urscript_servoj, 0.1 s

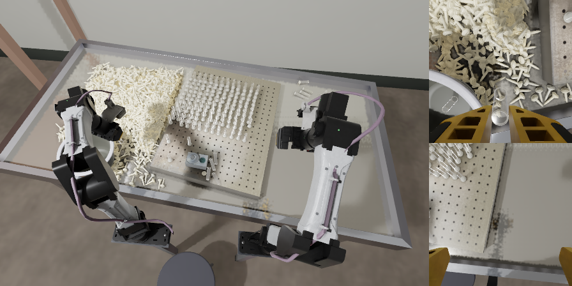R joints -12 77 98 -85 -5 -11, 272 -272 351, 45 0 -89, 1 -100 1, 94. L joints 30 99 87 -69 14 47, 323 373 205, 26 -13 -96, -31 -95 4, 12. Camera -103 -25 958, 49 2 -87, 8 -100 2
servoj([-0.2070, 1.3478, 1.7053, -1.4779, -0.0857, -0.1943]) # right
rq_move(0) # right
servoj([0.5247, 1.7214, 1.5180, -1.2040, 0.2473, 0.8185]) # left
rq_move(221) # left

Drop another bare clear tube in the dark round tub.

servoj([0.6174, 1.7478, 1.5883, -1.2288, 0.2600, 0.8981]) # left
rq_move(234) # left
